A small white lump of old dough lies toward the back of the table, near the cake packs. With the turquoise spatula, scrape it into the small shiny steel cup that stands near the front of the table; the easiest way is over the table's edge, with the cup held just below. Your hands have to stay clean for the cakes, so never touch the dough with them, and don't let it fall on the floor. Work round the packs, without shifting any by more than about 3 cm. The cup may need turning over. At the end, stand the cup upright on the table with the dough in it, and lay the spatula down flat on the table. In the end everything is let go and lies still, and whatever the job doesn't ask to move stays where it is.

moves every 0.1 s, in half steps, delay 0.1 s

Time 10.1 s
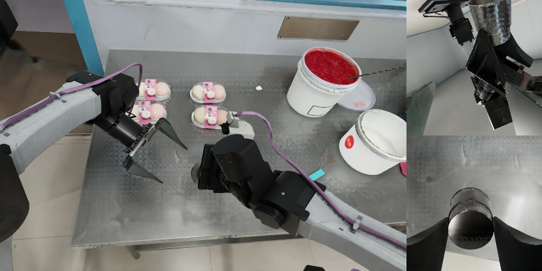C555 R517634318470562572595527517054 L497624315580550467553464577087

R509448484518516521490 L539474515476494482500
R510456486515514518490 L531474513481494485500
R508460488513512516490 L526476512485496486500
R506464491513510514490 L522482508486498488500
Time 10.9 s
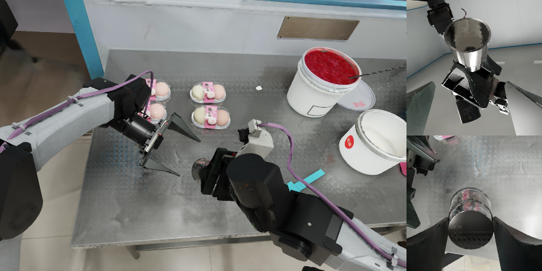C555 R518625314468548582592537514054 L504623319586538466546469583087

R505470491510508510490 L508488499495500493500
R505474493508506509490 L508490499495502495500
R508482497507506507490 L506490497493502495500
R506484499505504507490 L506492499497502494500
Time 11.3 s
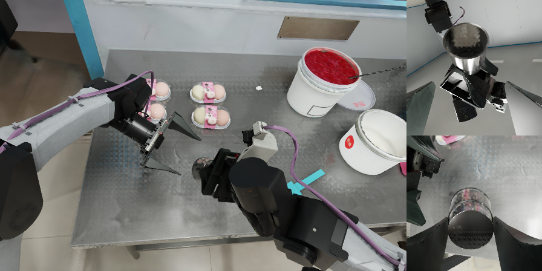C555 R518623313469545583591539513054 L505622319587537466546469583087

R506486497505504505490 L504494501
R504484497505502505490 L502494502
R504484497505502505490 L502496502
R502488498503502506490
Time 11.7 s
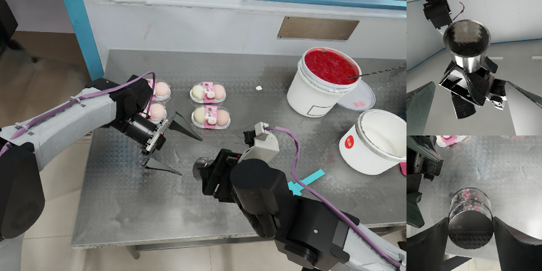C555 R518623313469544584591540513054 L505621319587535465546470584087

R502494498
hold
hold
hold
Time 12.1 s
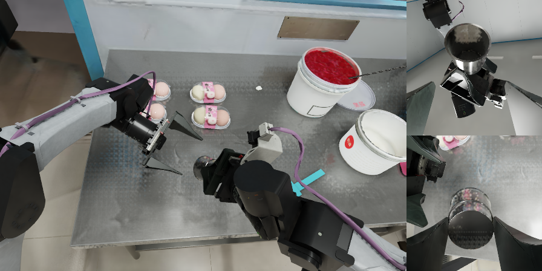C555 R519622313469543585590541512054 L505621319587534465546469584087

hold
L506506497
L513510492
L525516483
L532524472493498505500
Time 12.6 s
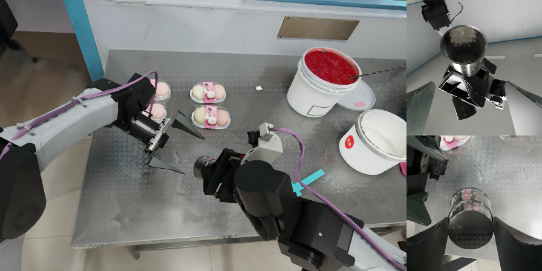C555 R519622313469543585590541512054 L507622319588534466545466582087

L533520468489498506500
L527506471491496508500
L520494476495496505500
L509486482497494505500
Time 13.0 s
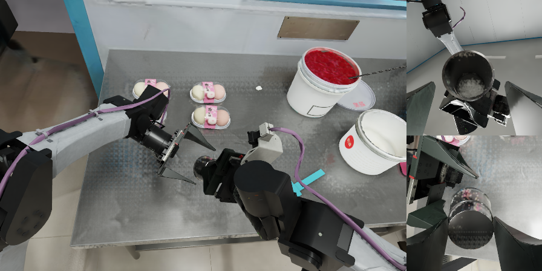C555 R519622313469543585590542512054 L514628316587533464547468583087

L505484485499494504500
L505484485501496504500
L507486484
L507488482
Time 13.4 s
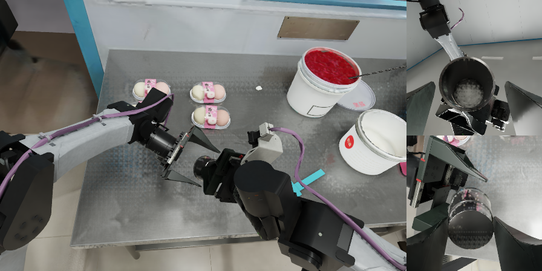C555 R519622313469543585590542512054 L517628315587533464546470584087

L505490485
L502488487
L498486488
L498486488
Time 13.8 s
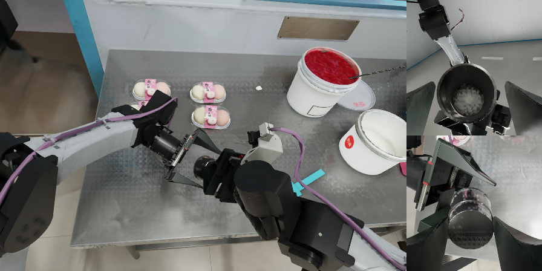C555 R519622313469543585590542512054 L519629314587534464546471584087

L496486489504496501460
L494484489504496501460
L492482489502498502471
L492480491504498501482
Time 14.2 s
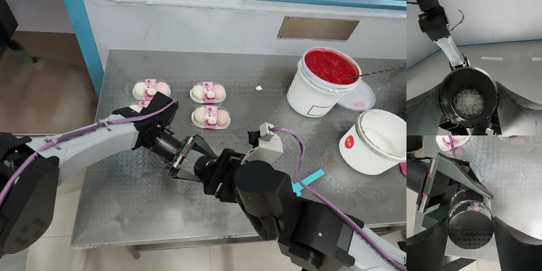C555 R519622313469543585590541512054 L520630314587534464546471584059

L492480491504498501482
L492480491504498501482
L492482491
L495484495
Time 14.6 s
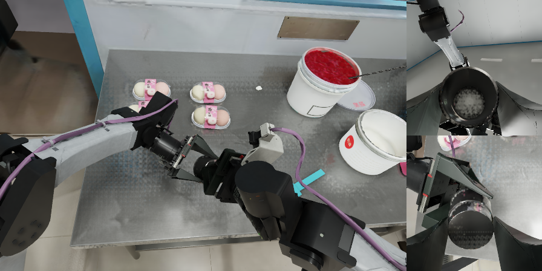C555 R519621313468542585590542513054 L519629313587535465546472584059

R501504504 L497486496
R501504504 L497486496
R501504504 L497486496
R501504504 L499486496
